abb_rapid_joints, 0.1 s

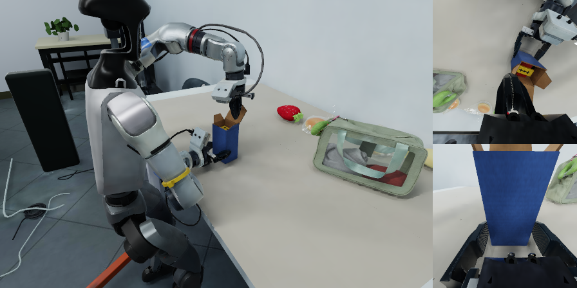R joints -32 -27 81 -6 29 -15 -66, 279 8 43, 97 25 -5, 25 -97 1, 67. L joints -130 23 -110 28 -43 -5 -73, 300 -42 176, 2 -4 -100, -55 83 -5, 0. Camera -60 -638 483, 38 77 -50, 90 -45 0
T_ROB_R: MoveAbsJ [-31.6,-26.7,81.5,-6.0,28.7,-14.7,-66.5], vmax, fine, tool0;
T_ROB_R: g_MoveTo 66.9;
T_ROB_L: MoveAbsJ [-130.2,23.0,-110.2,27.6,-43.3,-4.9,-73.0], vmax, fine, tool0;
T_ROB_L: g_MoveTo 0.0;

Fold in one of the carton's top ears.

T_ROB_R: g_MoveTo 59.8;
T_ROB_L: MoveAbsJ [-127.9,18.0,-109.8,34.8,-43.2,-5.1,-73.4], vmax, fine, tool0;
